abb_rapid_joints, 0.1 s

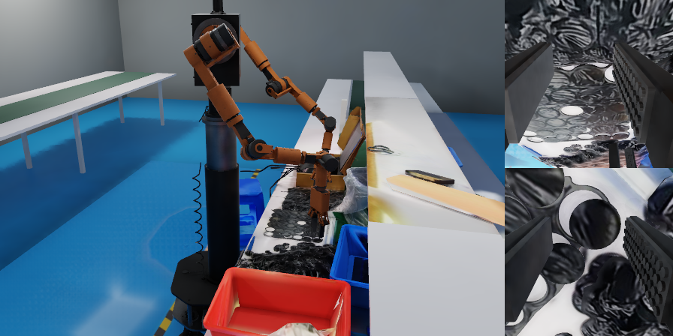R joints 123 -79 -117 -52 24 80 -13, 401 -287 39, -1 0 -100, 45 -90 -1, 44. L joints -127 -108 128 -14 -50 54 -78, 451 41 77, -19 -46 -87, 92 -39 1, 37. Torso joints 192. Base. Camera 128 -1903 909, 0 94 -34, 100 0 0
T_ROB_R: MoveAbsJ [122.8,-78.6,-117.1,-52.3,24.1,79.9,-12.9], vmax, fine, tool0;
T_ROB_R: g_MoveTo 44.4;
T_ROB_L: MoveAbsJ [-127.2,-108.1,128.5,-13.7,-50.0,54.1,-78.1], vmax, fine, tool0;
T_ROB_L: g_MoveTo 37.1;
Set_torso [191.9];
Set_base [0.0,0.0,0.0];

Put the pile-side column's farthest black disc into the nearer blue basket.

T_ROB_R: MoveAbsJ [123.1,-78.6,-117.2,-50.8,24.1,78.9,-13.0], vmax, fine, tool0;
T_ROB_R: g_MoveTo 45.1;
T_ROB_L: g_MoveTo 38.1;
